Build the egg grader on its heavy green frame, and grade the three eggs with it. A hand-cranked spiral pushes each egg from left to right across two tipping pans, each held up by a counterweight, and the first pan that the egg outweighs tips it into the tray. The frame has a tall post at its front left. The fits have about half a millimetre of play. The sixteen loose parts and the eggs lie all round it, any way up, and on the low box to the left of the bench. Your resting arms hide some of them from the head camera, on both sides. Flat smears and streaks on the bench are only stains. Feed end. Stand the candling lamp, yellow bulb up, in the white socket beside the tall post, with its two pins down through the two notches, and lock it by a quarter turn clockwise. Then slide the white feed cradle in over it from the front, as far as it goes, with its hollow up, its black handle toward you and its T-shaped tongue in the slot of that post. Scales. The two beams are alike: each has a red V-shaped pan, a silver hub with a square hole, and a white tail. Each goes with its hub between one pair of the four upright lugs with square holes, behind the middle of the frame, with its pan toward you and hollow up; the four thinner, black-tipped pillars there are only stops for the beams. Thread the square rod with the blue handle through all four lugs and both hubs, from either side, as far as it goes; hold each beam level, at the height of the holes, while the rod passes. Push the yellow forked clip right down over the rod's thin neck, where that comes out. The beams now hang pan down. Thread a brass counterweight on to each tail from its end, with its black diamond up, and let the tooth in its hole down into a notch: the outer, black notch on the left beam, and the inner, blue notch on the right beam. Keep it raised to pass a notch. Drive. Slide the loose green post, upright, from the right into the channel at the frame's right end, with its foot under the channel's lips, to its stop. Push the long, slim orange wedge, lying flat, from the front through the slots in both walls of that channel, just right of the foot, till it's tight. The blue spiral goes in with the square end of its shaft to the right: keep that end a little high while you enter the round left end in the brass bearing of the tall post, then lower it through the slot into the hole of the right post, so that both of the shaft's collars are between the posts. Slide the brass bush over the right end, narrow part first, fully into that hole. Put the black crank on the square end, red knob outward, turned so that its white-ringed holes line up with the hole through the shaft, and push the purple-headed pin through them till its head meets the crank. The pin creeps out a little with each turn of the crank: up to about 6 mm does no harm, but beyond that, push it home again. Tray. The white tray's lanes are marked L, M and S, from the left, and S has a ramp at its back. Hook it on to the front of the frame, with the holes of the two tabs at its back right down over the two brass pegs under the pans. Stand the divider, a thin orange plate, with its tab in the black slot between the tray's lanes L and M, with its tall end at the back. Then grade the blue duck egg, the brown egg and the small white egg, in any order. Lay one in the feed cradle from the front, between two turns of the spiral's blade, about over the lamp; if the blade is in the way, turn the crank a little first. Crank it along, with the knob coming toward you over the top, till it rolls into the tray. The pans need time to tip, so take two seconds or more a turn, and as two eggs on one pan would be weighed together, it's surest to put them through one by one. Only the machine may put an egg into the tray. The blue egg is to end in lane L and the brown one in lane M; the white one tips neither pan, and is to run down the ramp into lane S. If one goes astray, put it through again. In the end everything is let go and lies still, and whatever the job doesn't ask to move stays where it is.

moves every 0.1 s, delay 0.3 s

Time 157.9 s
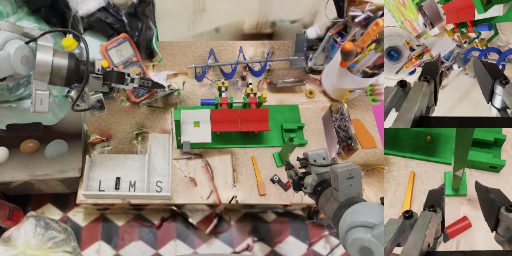C564 R557695322485571569598501521032e611565292 L480654349587549510453573550035e385565274

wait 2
R498507507
R497512512
R498509511e512512487
R498508508e518513481
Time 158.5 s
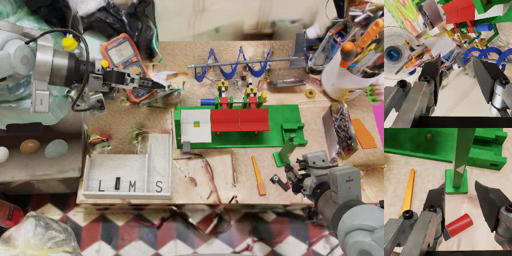C564 R557696322485571569598501520032e614568289 L480654349587549510453573550035e385565274

R501508507
R498507508
R499505506e509508489
R498505505e512510485
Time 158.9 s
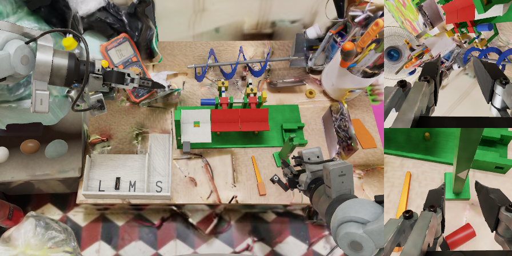C564 R556700326485571569598500520032e617572285 L480654349587549510453573550035e385565274

R501505505
R499505506
R499506505
R498504503e506506491
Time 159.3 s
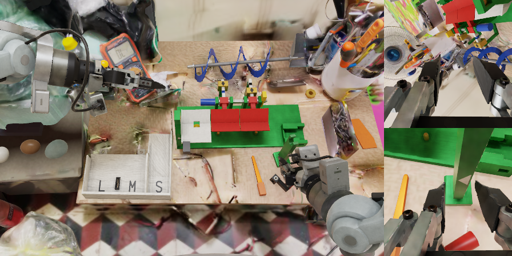C564 R555702328485571569598501520032e619576282 L480654349587549510453573550035e385565274

R498502501499499500468e509506489
R501501500500500501468
R500500501500500501478
R500500500500500500489
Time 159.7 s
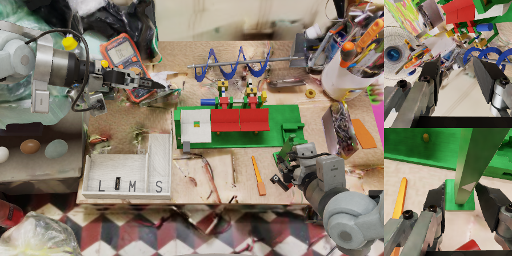C564 R555704330485571569598500521023e620578280 L480654349587549510453573550035e385565274

R500500500500500500489
R500500500500500500489
hold
hold
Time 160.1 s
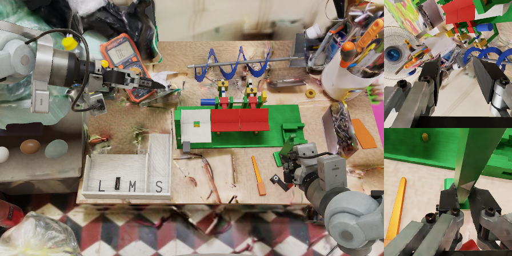C564 R555704330485571569598501521012e622577278 L480654349587549510453573550035e385565274

R500488501
R502475502501501500490
R508465510503504501490
R513463514504506501490e521485481
R518470517504506501490e519491480
R518479518504506501490
R519491518504506501490
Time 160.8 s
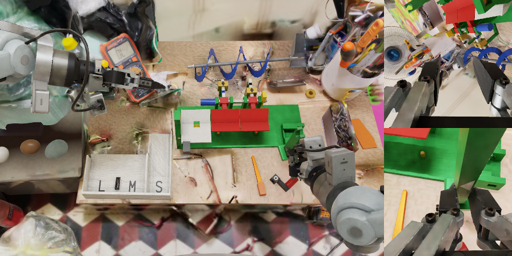C564 R559692333488569572599500516012e626573276 L480654349587549510453573550035e385565274

R519497519504505501490
R518506516503505500490
R515510513503504500490e500513494
R508508508e501513492
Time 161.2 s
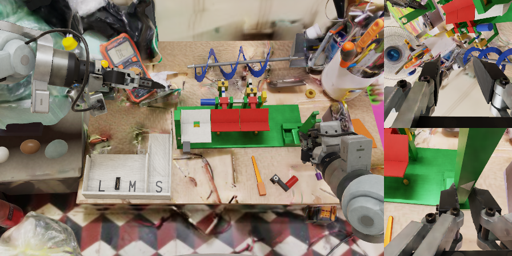C564 R565687339492565576600501510012e630571271 L480654349587549510453573550035e385565274

R508507505501502500490
R506507506501503500490
R504507506
R503505504e500509495
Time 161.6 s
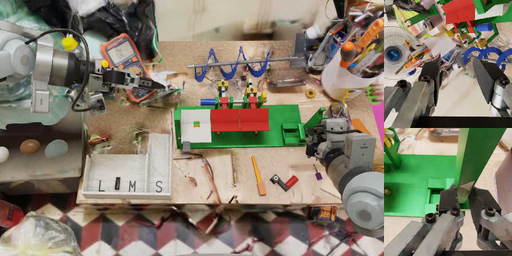C564 R571691343496563578600501505012e630574270 L480654349587549510453573550035e385565274

R504504504501501500490e502509493
R504505503502502500490
R504505504
R503505504
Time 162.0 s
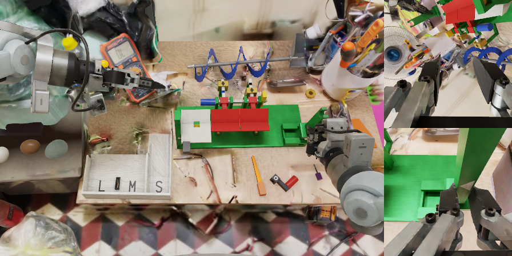C564 R572693345497562578600501503012e629577269 L480654349587549510453573550035e385565274

R502502504
Re501505496
Re501504496
hold
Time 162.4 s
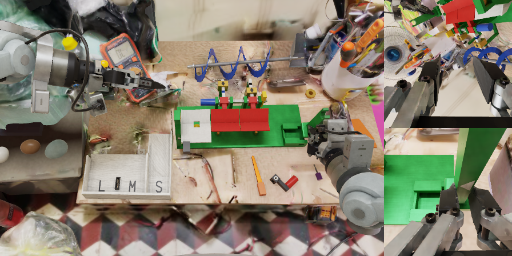C564 R574695346498561579600500502012e629579268 L480654349587549510453573550035e385565274

hold
hold
R500503500500501501490
R500506499
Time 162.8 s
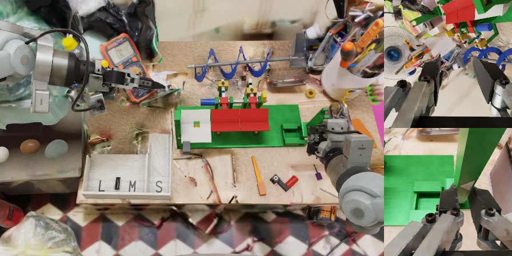C564 R573695346498561579600501502012e629580267 L480654349587549510453573550035e385565274

R500506498
R499504497
R499503498498501500490e502504494
R499503499496500500490e503501494
R500502501494500500490
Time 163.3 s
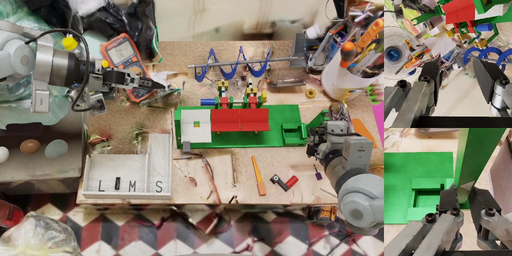C564 R574697346499561579600501501012e629581267 L480654349587549510453573550035e385565274

R500502501492500500490
R499502501493500500490
R499502501494500500490
R499505501496500500490
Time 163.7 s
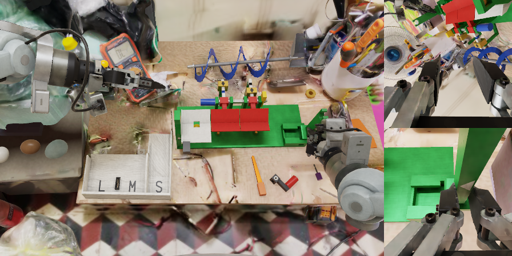C564 R574698346499567574600501501012e630580266 L480654349587549510453573550035e385565274

R499507501
R499508500
R498507500
R497504500
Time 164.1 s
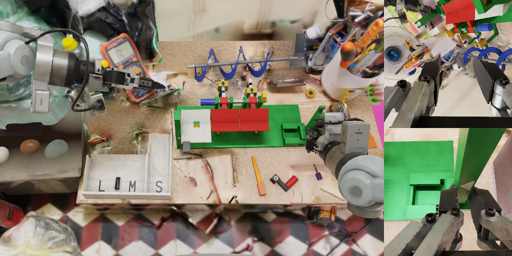C564 R574700346499571570600501501012e630579267 L480654349587549510453573550035e385565274

R496502500
R496500500
R496500500
R495500500
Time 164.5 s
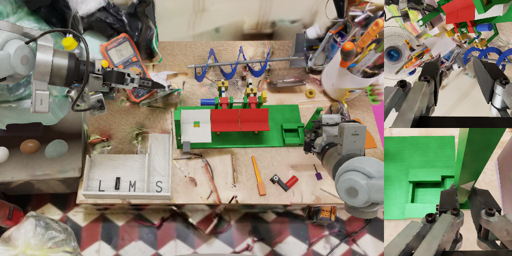C564 R573701346499571570600501501012e629580268 L480654349587549510453573550035e385565274

R494500500
R494500500
R493500500
R490500500
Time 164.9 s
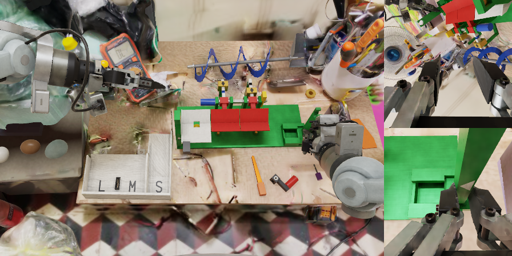C564 R572702346499571570600500501012e628581269 L480654349587549510453573550035e385565274

R487500500
R500500500500500500490
hold
hold
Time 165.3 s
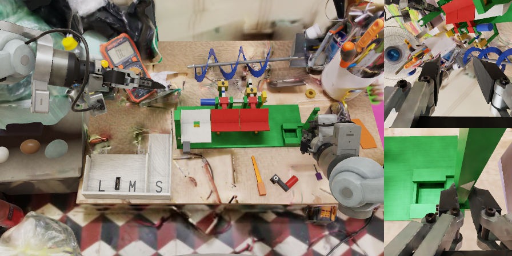C564 R572702346501571570600500499012e628581269 L480654349587549510453573550035e385565274

hold
hold
R502500500
R504499500
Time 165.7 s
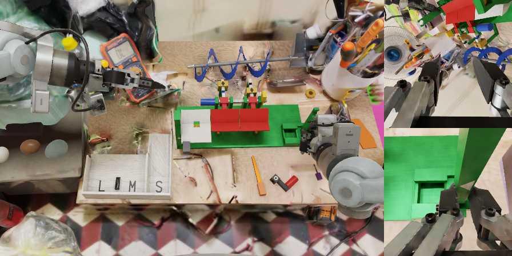C564 R571702346500571570600500500012e628581269 L480654349587549510453573550035e385565274

R503499500
hold
R498500500
R497500500
R496500500
R495500500
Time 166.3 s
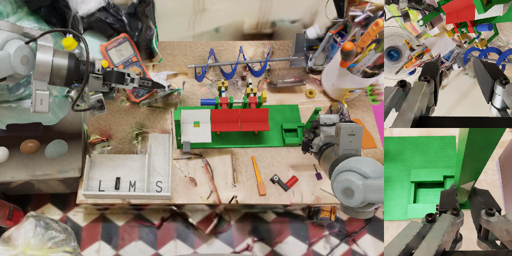C564 R572701346500571570600500500012e628581269 L480654349587549510453573550035e385565274

R495500500
R495500500
R494500500
R493500500
R490500500
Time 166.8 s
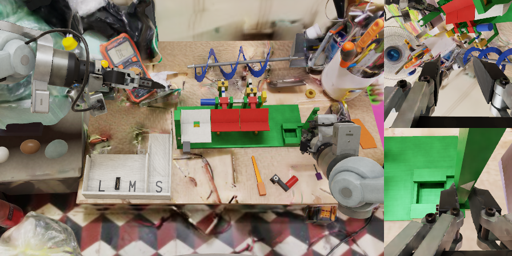C564 R571702346500571570600500500012e627581269 L480654349587549510453573550035e385565274

R488500500
R500500500500500500490
hold
hold
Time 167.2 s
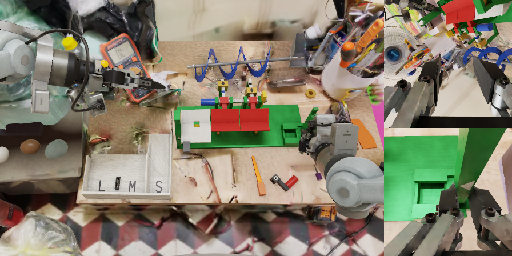C564 R571702346502571570600498499012e627582270 L480654349587549510453573550035e385565274

hold
hold
R502500500500499501490
R505500500500498502490
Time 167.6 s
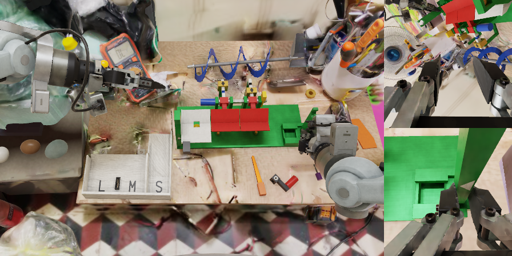C564 R571702346502571570600499499012e627581269 L480654349587549510453573550035e385565274

R506500500
R504500500
hold
hold
R499499500
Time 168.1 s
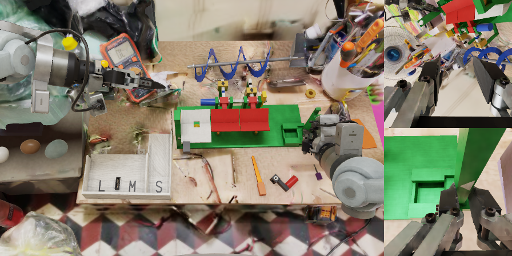C564 R572702346499571570600501501012e628581268 L480654349587549510453573550035e385565274

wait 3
R498499500
R497499500
R496500500
R496500500
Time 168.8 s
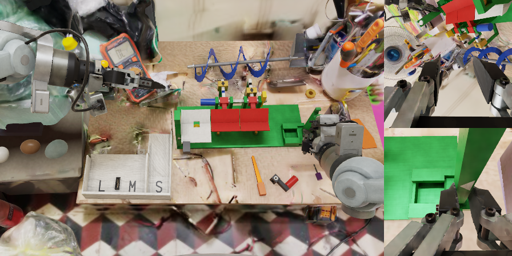C564 R572701346499571570600500501012e628581269 L480654349587549510453573550035e385565274

R497500500
R497500500
R496500500
R495500500
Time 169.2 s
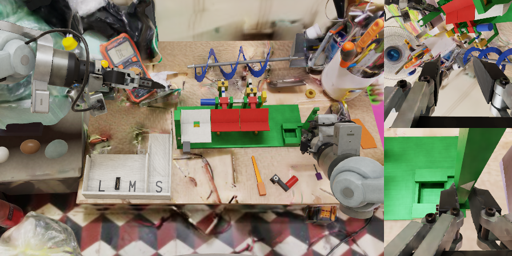C564 R571701346499571570600500501012e628581269 L480654349587549510453573550035e385565274

R496500499
R496500500
R496499500
R497499500
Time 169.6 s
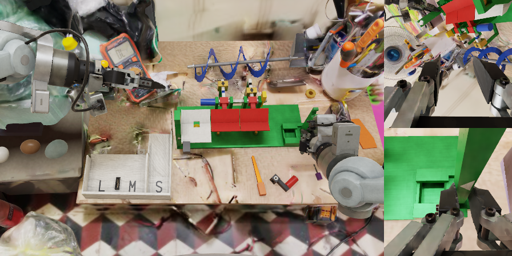C564 R571701346500571570600500500012e627581269 L480654349587549510453573550035e385565274

R497500500
R497500500
R497499500
R497499500
R497500500
R497500500
R497499500
R497499500
R497500500
R497500500
R497499500
R497499500
R497500500
R497500500
R497499500
R497499500
R497500500
R497500500
R497499500
R497499500
R497500500
R494500500
R491499500
R489499500
R488499500
R488499500
R489499500
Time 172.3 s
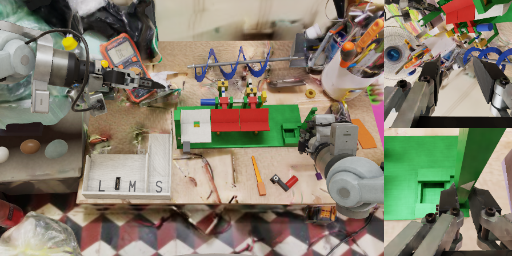C564 R569701346500571570600499500012e627582270 L480654349587549510453573550035e385565274

R489499500
R489499500
R490499500
R490499500
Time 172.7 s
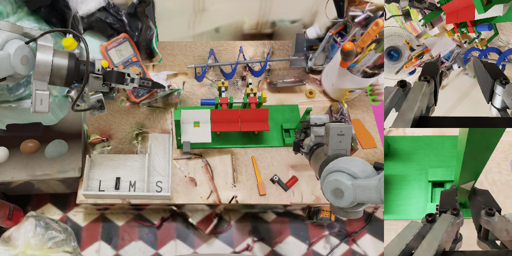C564 R567701346500571570600500500012e625583271 L480654349587549510453573550035e385565274

R489499500
R489499500
R490499500
R490499500
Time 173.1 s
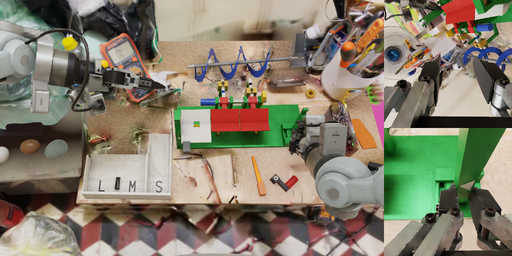C564 R565702346501571570600499500012e624583272 L480654349587549510453573550035e385565274

R492499500
R494499500
R494499500
R494499500
R494499500
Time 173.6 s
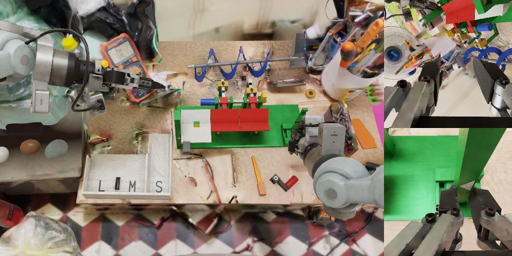C564 R565702346501571570600499500012e624584272 L480654349587549510453573550035e385565274

R496499500
R496499500
R496499500
R496499500
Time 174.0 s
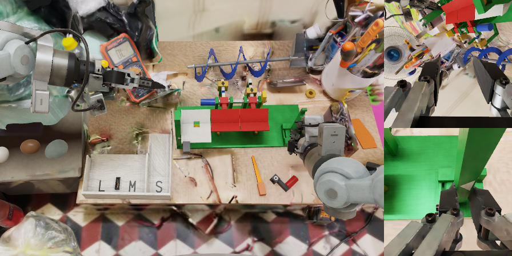C564 R564702346500571570600500500012e624584272 L480654349587549510453573550035e385565274

R497499500
R497499500
R498500500
R499500500
R501500500
R501500500500500499514
R502500500500501499510
R502500500500500500508
R505501501
R506501500
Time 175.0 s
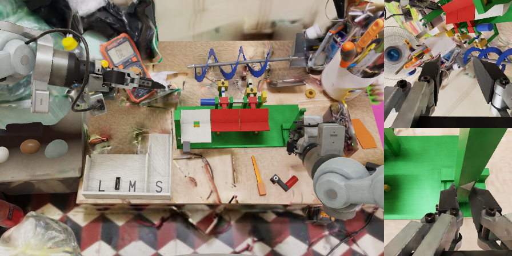C564 R562701346499571570600500501020e624584272 L480654349587549510453573550035e385565274

R506501500
R506501500
R506501500
R506501500
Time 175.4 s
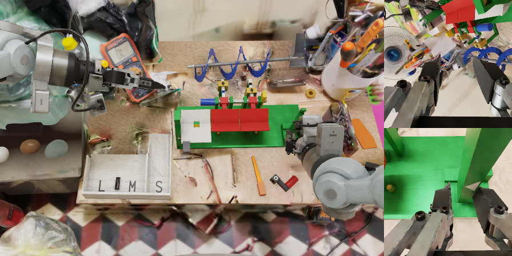C564 R562701346498571570600501501021e624584272 L480654349587549510453573550035e385565274

R505501500
R503501500
R502501501
hold
hold
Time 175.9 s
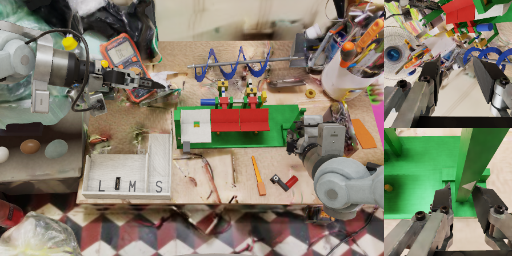C564 R563701346499571570600501501021e624583272 L480654349587549510453573550035e385565274

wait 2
R500490489
R499480478
R491485469499499500515
R483495466499497500515
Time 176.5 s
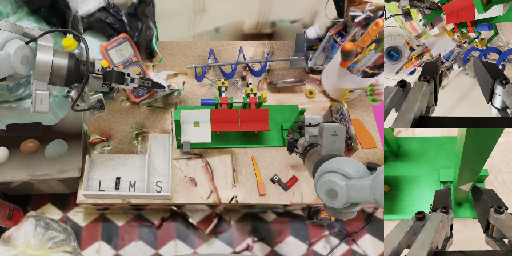C564 R564700345500571570600500501021e625583271 L480654349587549510453573550035e385565274

R484500471499497501511
R485504470498497501500e502508492
R483505469498496500500e501510491
R484506470498496500500
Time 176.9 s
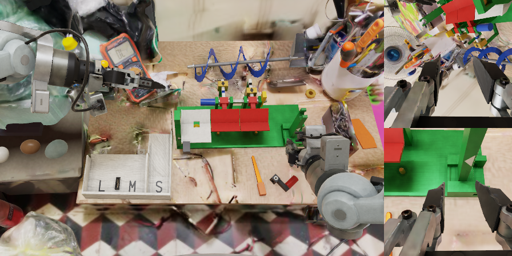C564 R560696334498572570600500503035e627582269 L480654349587549510453573550035e385565274

R483505470499497501500
R482505468499497501500
R486505475498497501500
R487504478498497501500
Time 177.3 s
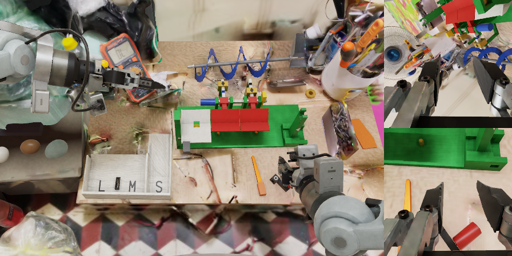C564 R554697324495572569600499508035e627585267 L480654349587549510453573550035e385565274

R486503477499497500500
R489504480
R490504483499498501500e499508494
R491502484500498500500e499509493
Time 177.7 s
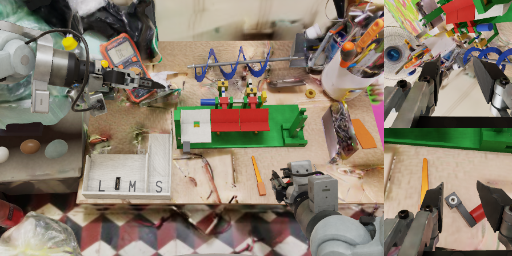C564 R549699314492573568599500512035e626588266 L480654349587549510453573550035e385565274

R493503484
R492502487499499501500
R493502489499498501500
R494502488
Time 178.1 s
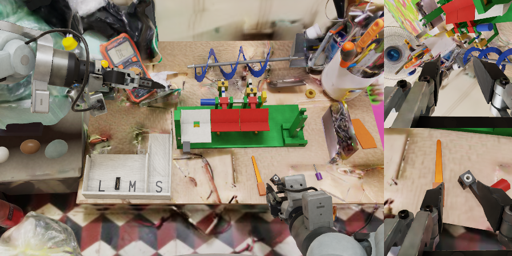C564 R545700308490574567599500514035e625591265 L480654349587549510453573550035e385565274

R494501491
R494501491
R495501492
R496502491499499500500
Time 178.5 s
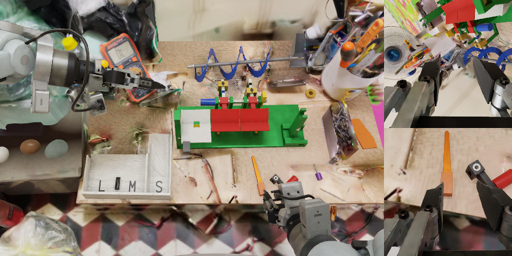C564 R543701305489574566599500516035e625592265 L480654349587549510453573550035e385565274

R495502492
R496501493
R497501495
R499500497
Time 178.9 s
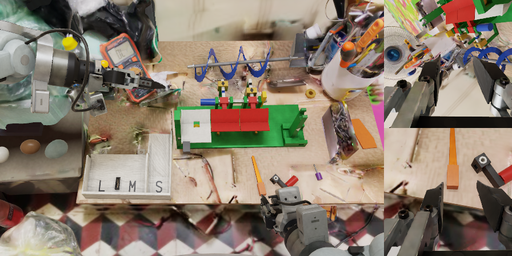C564 R542701302489575566599500517035e624593265 L480654349587549510453573550035e385565274

hold
hold
R498507505
R497512509
